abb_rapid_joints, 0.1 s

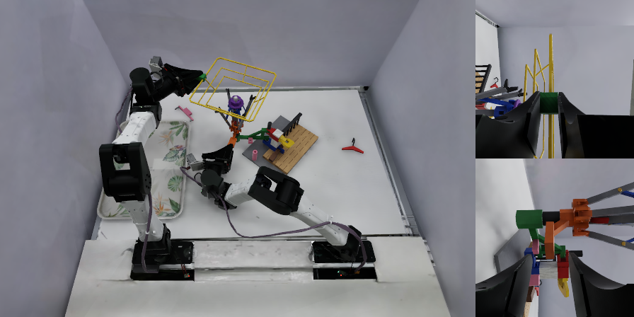R joints 65 149 90 64 75 -93, 368 85 88, 99 -16 0, 0 0 100, 43. L joints 3 105 81 27 49 -91, 507 180 336, 69 -72 2, -1 2 100, 18. Camera -173 54 959, 50 0 -87, -1 -100 0
T_ROB_R: MoveAbsJ [65.3,149.5,89.8,63.6,74.8,-93.4], vmax, fine, tool0;
T_ROB_R: g_MoveTo 42.9;
T_ROB_L: MoveAbsJ [2.7,105.5,80.5,27.2,49.3,-91.2], vmax, fine, tool0;
T_ROB_L: g_MoveTo 17.8;

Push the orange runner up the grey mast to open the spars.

T_ROB_R: g_MoveTo 43.2;
T_ROB_L: MoveAbsJ [2.7,105.5,80.5,27.2,49.4,-91.2], vmax, fine, tool0;
T_ROB_L: g_MoveTo 0.0;
